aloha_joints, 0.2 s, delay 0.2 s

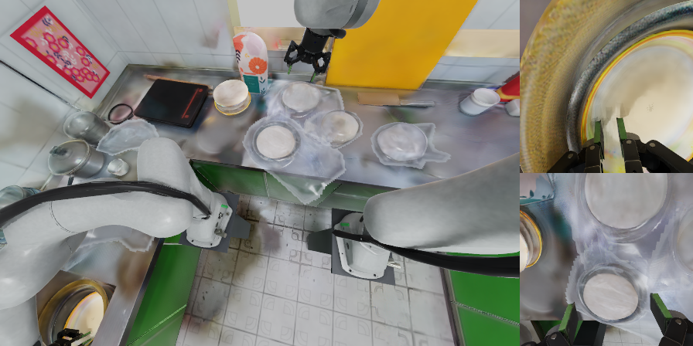R joints 5 4 22 -119 11 129 27, 509 -7 458, 2 21 -98, -9 -97 -21, 88. L joints 119 81 39 -61 -51 126 34, -588 745 74, 1 -1 -100, 77 64 0, 21. Camera -91 10 924, 37 14 -92, 16 -98 -9
[2.080, 1.420, 0.689, -1.059, -0.891, 2.200, 0.594, 0.24, 0.087, 0.074, 0.382, -2.084, 0.197, 2.257, 0.465, 1.00]

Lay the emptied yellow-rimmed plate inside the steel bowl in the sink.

[2.060, 1.423, 0.685, -1.075, -0.887, 2.232, 0.600, 0.23, 0.087, 0.074, 0.382, -2.084, 0.197, 2.257, 0.465, 1.00]
